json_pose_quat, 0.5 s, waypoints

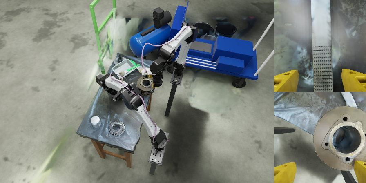R 149 -38 185, 29 17 -94, 51 -86 0, 73. L 368 33 26, -24 -35 -90, -83 55 1, 54. Camera 9 727 1187, 17 -54 -82, -95 -30 0
{"right": {"position": [0.149, -0.038, 0.185], "rotation": [0.046, -0.950, -0.262, -0.164], "gripper": 0.073}, "left": {"position": [0.368, 0.033, 0.026], "rotation": [0.195, 0.461, -0.860, 0.100], "gripper": 0.054}}

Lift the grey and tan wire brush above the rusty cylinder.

{"right": {"gripper": 0.074}, "left": {"position": [0.363, 0.030, 0.014], "rotation": [0.199, 0.465, -0.858, 0.096], "gripper": 0.053}}
